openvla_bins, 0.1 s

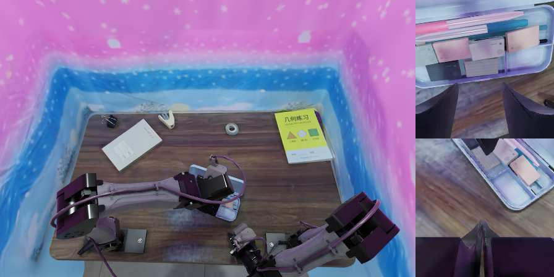R 72 321 791, -55 -48 68, 81 -51 30, 0. L -2 225 825, 23 19 95, 90 34 -28, 52. Camera 891, -1 -49 -87

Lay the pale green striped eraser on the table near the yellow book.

128 128 128 129 129 128 0 128 128 128 129 128 128 151
